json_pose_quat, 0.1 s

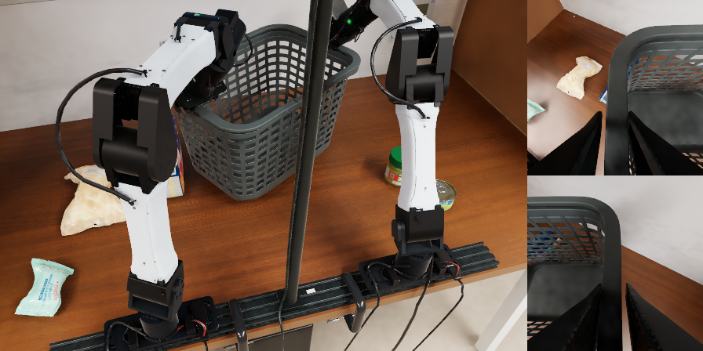R 544 -242 270, 60 36 -71, 51 -86 -1, 31. L 359 134 270, 53 34 -77, 51 -86 -2, 32. Camera -440 169 791, 71 -18 -68, -25 -97 0
{"right": {"position": [0.544, -0.242, 0.270], "rotation": [0.105, -0.894, -0.242, -0.363], "gripper": 0.031}, "left": {"position": [0.359, 0.134, 0.270], "rotation": [0.100, -0.909, -0.247, -0.320], "gripper": 0.032}}

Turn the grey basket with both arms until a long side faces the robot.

{"right": {"position": [0.545, -0.242, 0.271], "gripper": 0.000}, "left": {"position": [0.360, 0.134, 0.271], "rotation": [0.099, -0.909, -0.247, -0.321], "gripper": 0.000}}
